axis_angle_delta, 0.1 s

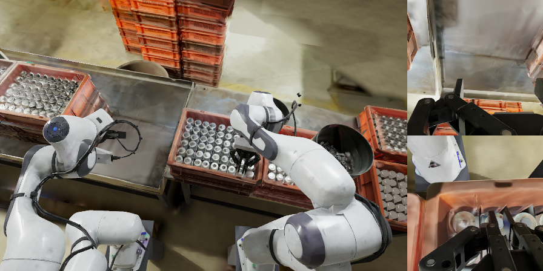R 267 -192 286, -58 10 -81, 17 98 0, 14. L 347 352 388, 46 -1 -89, 1 100 -1, 88. Camera -84 -37 1192, 49 1 -87, 6 -100 1

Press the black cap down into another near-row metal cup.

right position: 0.0 -0.1 -0.4; rotation: -0.44 0.84 0.32 1.6; gripper: 0.0
